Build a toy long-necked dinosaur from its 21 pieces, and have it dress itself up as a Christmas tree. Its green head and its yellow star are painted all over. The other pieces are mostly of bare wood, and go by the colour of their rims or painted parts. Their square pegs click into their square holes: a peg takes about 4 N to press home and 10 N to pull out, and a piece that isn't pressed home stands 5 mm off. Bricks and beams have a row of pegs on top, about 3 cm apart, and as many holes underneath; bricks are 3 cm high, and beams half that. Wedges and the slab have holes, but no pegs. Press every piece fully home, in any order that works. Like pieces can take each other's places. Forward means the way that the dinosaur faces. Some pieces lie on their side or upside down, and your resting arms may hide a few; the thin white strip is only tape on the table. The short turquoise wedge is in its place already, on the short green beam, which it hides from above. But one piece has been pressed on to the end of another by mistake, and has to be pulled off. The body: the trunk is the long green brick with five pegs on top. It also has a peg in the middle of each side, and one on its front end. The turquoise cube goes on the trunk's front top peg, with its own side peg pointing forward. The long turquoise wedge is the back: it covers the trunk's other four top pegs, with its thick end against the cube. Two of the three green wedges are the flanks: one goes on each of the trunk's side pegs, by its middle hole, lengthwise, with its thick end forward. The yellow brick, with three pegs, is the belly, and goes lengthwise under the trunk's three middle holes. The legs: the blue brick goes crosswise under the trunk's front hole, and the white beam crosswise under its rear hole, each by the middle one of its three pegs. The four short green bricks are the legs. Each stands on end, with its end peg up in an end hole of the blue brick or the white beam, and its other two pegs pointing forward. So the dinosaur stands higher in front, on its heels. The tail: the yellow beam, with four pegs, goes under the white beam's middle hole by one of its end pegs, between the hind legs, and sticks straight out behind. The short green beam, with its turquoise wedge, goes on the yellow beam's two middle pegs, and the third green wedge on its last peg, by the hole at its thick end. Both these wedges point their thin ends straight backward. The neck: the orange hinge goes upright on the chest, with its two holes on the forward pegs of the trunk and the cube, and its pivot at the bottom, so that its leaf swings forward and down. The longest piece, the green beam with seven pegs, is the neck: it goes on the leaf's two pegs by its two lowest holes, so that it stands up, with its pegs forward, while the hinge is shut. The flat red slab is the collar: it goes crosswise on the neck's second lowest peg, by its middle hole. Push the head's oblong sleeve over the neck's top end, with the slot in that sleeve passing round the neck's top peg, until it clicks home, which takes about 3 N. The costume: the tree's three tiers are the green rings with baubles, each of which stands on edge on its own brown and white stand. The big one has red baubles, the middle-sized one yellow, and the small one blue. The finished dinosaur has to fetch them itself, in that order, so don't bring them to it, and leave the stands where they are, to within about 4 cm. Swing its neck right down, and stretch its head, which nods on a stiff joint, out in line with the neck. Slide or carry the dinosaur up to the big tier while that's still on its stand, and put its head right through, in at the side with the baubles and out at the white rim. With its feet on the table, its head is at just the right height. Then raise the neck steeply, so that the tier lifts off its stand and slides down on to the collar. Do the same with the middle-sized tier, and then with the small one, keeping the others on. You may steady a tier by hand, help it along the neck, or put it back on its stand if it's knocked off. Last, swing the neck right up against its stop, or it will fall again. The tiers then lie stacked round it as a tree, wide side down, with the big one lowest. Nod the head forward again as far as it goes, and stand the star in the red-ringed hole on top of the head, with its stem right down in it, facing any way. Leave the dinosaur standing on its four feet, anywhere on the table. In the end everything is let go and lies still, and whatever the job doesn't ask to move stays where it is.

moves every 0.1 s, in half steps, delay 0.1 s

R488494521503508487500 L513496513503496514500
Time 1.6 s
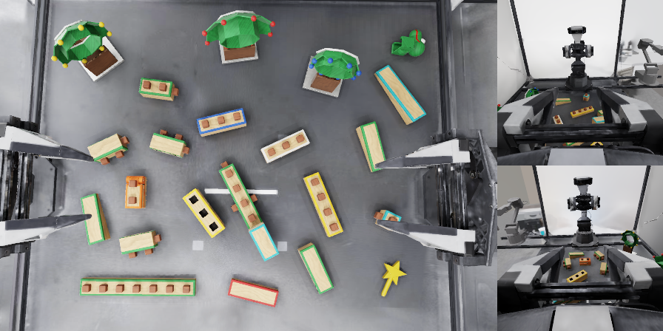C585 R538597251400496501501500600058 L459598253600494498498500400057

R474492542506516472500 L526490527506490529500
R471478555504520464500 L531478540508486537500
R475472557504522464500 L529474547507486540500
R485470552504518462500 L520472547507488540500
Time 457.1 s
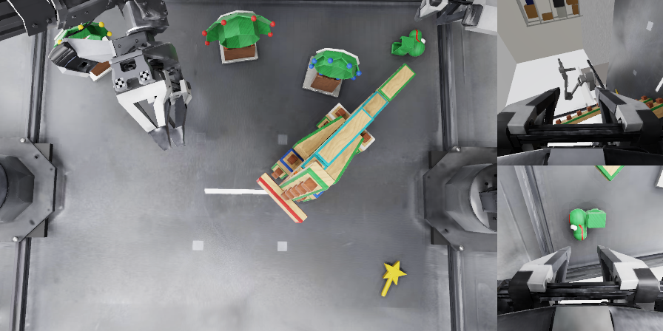C585 R591666335485598490401486507039 L478619267526519405509597522052

R508510498
R508504498
R508502498
R508500498
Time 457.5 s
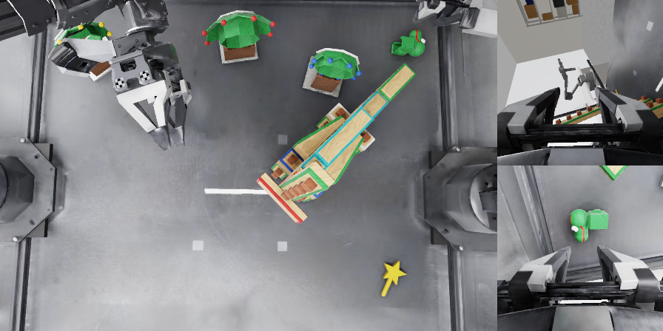C585 R591667335485598490401486507039 L478619267526519405509597522052

R508498498
R508498498
R506498499
R503498497
hold
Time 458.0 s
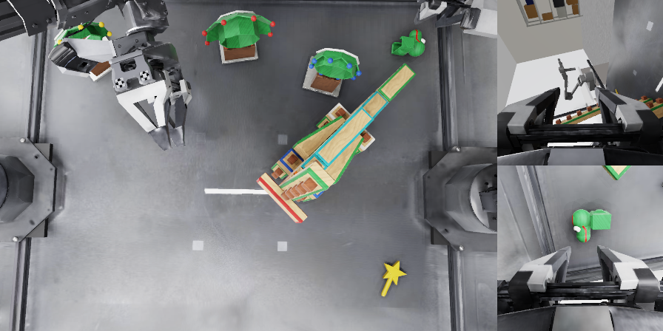C585 R592668334486598490401487507039 L478619267526519405509597522052

hold
R500496502
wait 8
R500506500
R498512498
R498518498
R497524497
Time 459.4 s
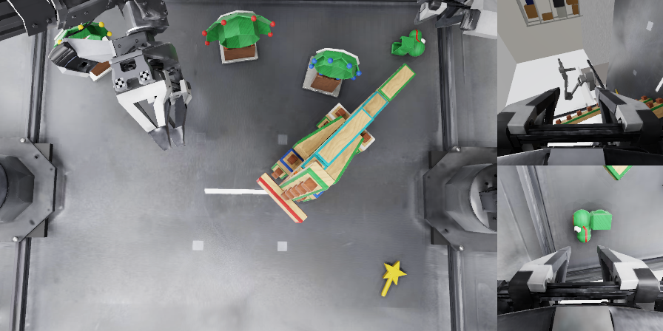C585 R592668335486599491401486507039 L478619267526519405509597522052

R495528497
R495530495
R494534493498500500500
R494534491
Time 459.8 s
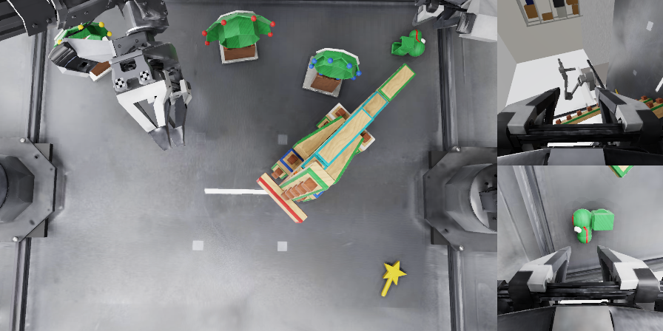C585 R592670335486599492401486507039 L478619267526519405509597522052

R494534493
R492532492
R492528492
R492528490
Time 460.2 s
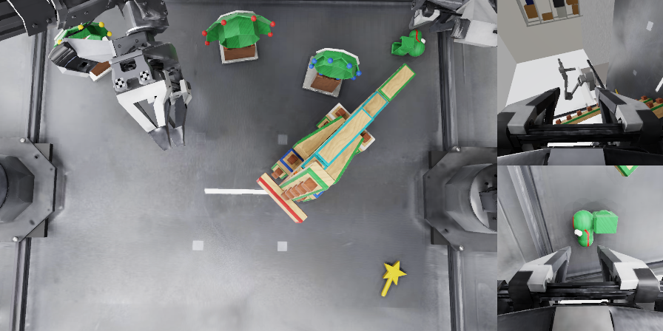C585 R592674335485599493401486507039 L478619267526519405509597522052

R492530490
R494528491
R492522492
R494518493
